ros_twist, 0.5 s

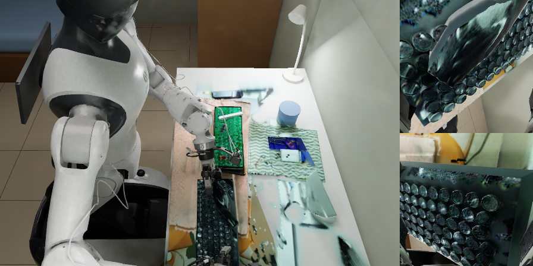R 389 -427 91, 39 52 -76, 2 -83 -56, 120. L 345 -152 103, 20 -65 -74, -19 -76 62, 120. Camera 290 -731 1116, 1 64 -77, 100 0 1

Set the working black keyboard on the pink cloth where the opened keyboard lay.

right_twist: {linear: {x: -0.157, y: 0.176, z: 0.003}, angular: {x: 0.00, y: -0.01, z: 0.00}}
right_gripper: {position: 0.120}
left_twist: {linear: {x: -0.152, y: 0.173, z: 0.000}, angular: {x: 0.00, y: -0.01, z: -0.01}}
left_gripper: {position: 0.120}
